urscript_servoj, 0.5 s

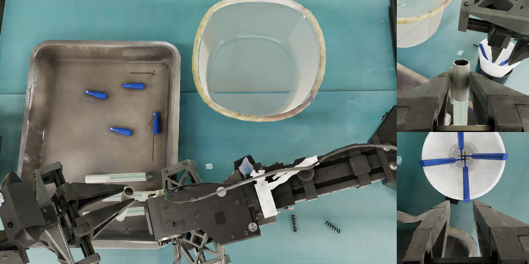R joints 14 34 -25 -2 96 174, -107 -20 122, 8 -25 -96, -94 -34 1, 21. L joints -44 -4 49 89 62 -137, -85 104 183, 41 -85 -34, -88 -47 11, 17. Camera -157 -4 812, 26 0 -97, 1 -100 0
servoj([0.2436, 0.5985, -0.4379, -0.0276, 1.6813, 3.0417]) # right
rq_move(175) # right
servoj([-0.7694, -0.0772, 0.8563, 1.5618, 1.0858, -2.3935]) # left
rq_move(192) # left

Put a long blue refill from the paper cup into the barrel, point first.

servoj([0.2506, 0.5716, -0.3403, -0.0345, 1.6012, 3.0256]) # right
rq_move(172) # right
rq_move(255) # left
